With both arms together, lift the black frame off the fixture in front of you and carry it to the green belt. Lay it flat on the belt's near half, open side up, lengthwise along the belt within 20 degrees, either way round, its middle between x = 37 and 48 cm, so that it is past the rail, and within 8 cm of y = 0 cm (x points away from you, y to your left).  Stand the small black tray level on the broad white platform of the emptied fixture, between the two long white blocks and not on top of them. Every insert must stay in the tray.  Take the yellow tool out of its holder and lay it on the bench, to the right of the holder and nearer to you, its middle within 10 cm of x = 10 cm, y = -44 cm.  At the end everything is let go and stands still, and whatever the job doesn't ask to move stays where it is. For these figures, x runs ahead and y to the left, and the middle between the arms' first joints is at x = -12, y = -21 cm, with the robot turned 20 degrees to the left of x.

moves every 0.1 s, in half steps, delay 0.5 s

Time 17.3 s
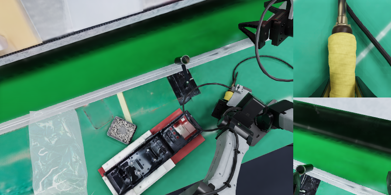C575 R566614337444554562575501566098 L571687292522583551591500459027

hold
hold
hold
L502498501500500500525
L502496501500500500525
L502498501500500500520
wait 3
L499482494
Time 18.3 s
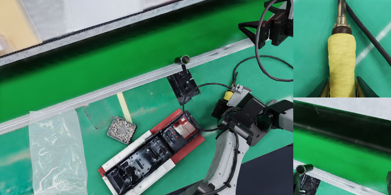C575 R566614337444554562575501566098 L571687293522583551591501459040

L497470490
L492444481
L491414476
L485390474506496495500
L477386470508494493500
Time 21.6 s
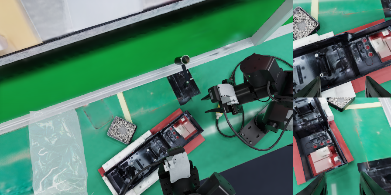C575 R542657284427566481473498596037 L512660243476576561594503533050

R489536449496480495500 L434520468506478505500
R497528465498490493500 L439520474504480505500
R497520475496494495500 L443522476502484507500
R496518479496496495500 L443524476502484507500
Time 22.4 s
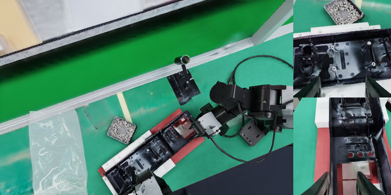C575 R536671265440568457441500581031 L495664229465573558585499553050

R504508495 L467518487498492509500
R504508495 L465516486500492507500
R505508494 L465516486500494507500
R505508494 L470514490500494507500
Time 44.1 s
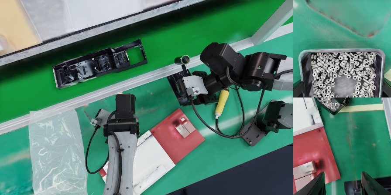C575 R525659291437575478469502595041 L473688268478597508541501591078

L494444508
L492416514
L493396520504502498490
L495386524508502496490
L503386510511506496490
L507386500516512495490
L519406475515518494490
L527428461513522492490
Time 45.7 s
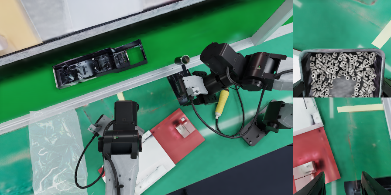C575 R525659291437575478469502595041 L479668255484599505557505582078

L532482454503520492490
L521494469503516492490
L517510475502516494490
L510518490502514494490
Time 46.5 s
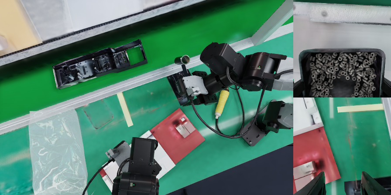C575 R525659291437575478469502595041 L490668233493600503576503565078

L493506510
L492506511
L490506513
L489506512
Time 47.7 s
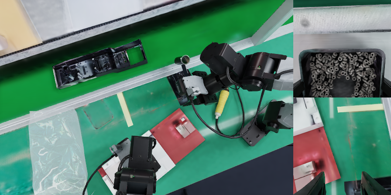C575 R525659291437575478469502595041 L490677236494600505580502559078

L498492506
L501492506
L501492506
L501492506
L501492506
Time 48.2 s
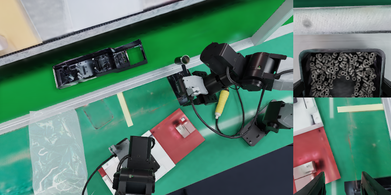C575 R525659291437575478469502595041 L489677236494600504580502560078

L501492506
L496498509503500500508
L492506511
L489512514
L490516513
L494516505
L497522500
L500526500
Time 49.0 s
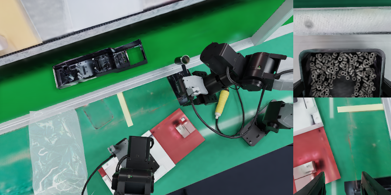C575 R525659291437575478469502595041 L489677236495600505579501561078

L498530499
L497534498
L494530495
L492526494495500504500
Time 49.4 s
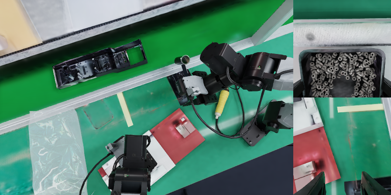C575 R525659291437575478469502595041 L487677238495600507579499561078

L492526494495500504500
L492526494495500504500
L492526494495500504500
L492524494495500504500
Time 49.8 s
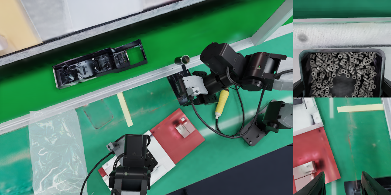C575 R525659291437575478469502595041 L488678239497600507580498561078

L492518494496500505500
L492512491496500505500
L492512491496500505500
L492512491496500505500
L492510491496500505500
L492510491496500505500
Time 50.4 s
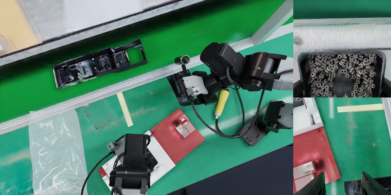C575 R525659291437575478469502595041 L488680239498600507580497560078

L492510491496500505500
L492510491496500505500
L493508492496500505500
L493508492496500505500
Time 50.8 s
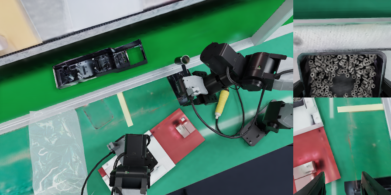C575 R525659291437575478469502595041 L488680239498600507580497560078

L492508494496500505500
L492508494496500505500
L492506494496500505500
L492506494496500505500
L492506494496500505500
L492506494496500505500
L492506494496500505500
L492504494496500505500
L492504494496500505500
L492504494496500505500
L492504494496500505500
L492504494
L492504494
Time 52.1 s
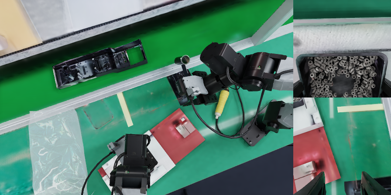C575 R525659291437575478469502595041 L488681239498600507580498560078

L492504494496500505521
L492504494496498505521
L498500496499500502511
L507494500
L507494500
L507494500
L506482502
L506468505
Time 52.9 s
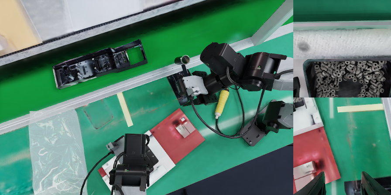C575 R525659291437575478469502595041 L486682238494600505580501560098

L507442510
L507418520507500498500
L509404524512500497500
L509402524514500498500
L508418519512500497500
L508430519512500497500
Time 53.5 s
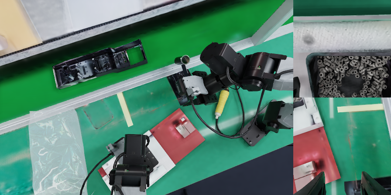C575 R525659291437575478469502595041 L486681236494600502580504560098

L508452516511500498500
L509468517511500498500
L508476516510500497500
L506478515510498497500
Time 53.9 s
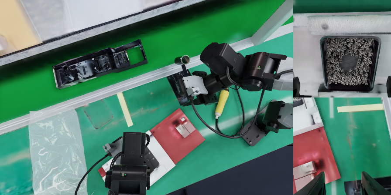C575 R525659291437575478469502595041 L486669236494600501580504560098

L508478516510500497500
L509478514510500497500
L507482510507500498500
L507490508
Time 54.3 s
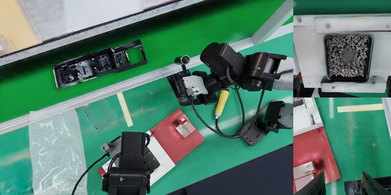C575 R525659291437575478469502595041 L486664236494600502580503560098

L508496503
L506500502
L504502501
L503502500
hold
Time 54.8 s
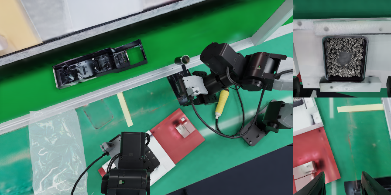C575 R525659291437575478469502595041 L486662238494600506580501561098

hold
hold
hold
hold
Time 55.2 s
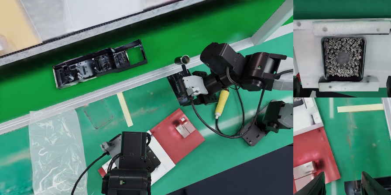C575 R525659291437575478469502595041 L487662238494600506580501561098

hold
hold
hold
hold
hold
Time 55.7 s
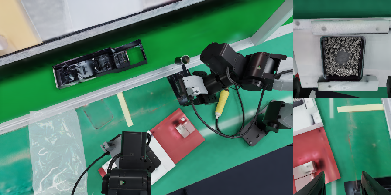C575 R525659291437575478469502595041 L487662238495600506580500561098

hold
hold
hold
hold
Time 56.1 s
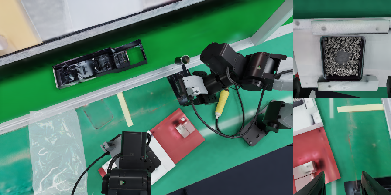C575 R525659291437575478469502595041 L487662238495600506580500561098

done
